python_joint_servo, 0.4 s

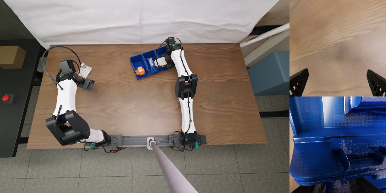R joints 8 154 143 -68 -4 -102, 548 -162 39, 18 9 -98, 92 34 20, 33. L joints 19 95 73 -44 0 45, 364 385 152, 38 15 -91, -35 -89 -29, 93. Camera 24 -4 913, 29 1 -96, -1 -100 -1
right.servo_j([0.146, 2.683, 2.492, -1.187, -0.065, -1.779])
right.gripper.move(0.033)
left.servo_j([0.340, 1.654, 1.267, -0.767, 0.001, 0.779])
left.gripper.move(0.093)

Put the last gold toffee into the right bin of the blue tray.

right.servo_j([0.139, 2.570, 2.432, -1.185, -0.061, -1.778])
left.gripper.move(0.094)
